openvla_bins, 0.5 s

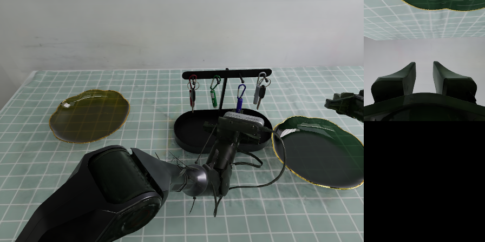R 425 -61 589, 12 -35 93, -99 -8 10, 25. L 153 -19 615, 40 -68 62, -91 -23 33, 13. Camera 527, -1 -70 -71

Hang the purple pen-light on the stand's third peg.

128 128 128 128 128 128 67 129 128 129 127 127 129 0
